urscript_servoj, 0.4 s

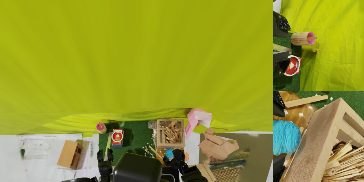R joints 17 -21 16 -71 -7 5 11, 269 -250 3, 56 26 -79, 42 -91 0, 82. L joints 0 49 -80 -98 37 -36 67, 262 211 192, 87 13 -47, 15 -99 0, 30. Camera 59 21 1600, 41 -1 -91, -1 -100 1
servoj([0.2923, -0.3716, 0.2706, -1.2342, -0.1209, 0.0909, 0.1958]) # right
rq_move(1) # right
servoj([0.0070, 0.8496, -1.3949, -1.7025, 0.6491, -0.6277, 1.1736]) # left
rq_move(163) # left

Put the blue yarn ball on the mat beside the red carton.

servoj([0.2937, -0.3739, 0.2700, -1.2372, -0.1233, 0.0906, 0.1940]) # right
rq_move(10) # right
rq_move(162) # left
